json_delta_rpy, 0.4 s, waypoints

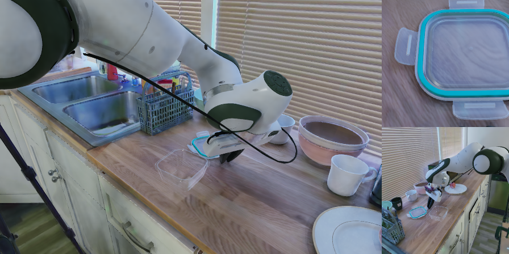R 684 -119 20, 22 43 -88, 89 -45 -1, 18. Camera 134 -432 465, 68 56 -47, 64 -77 1

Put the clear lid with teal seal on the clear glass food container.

{"arm": {"position": {"x": 6.2, "y": 9.1, "z": -0.7}, "rotation": {"roll": -0.4, "pitch": -0.2, "yaw": -0.2}}}
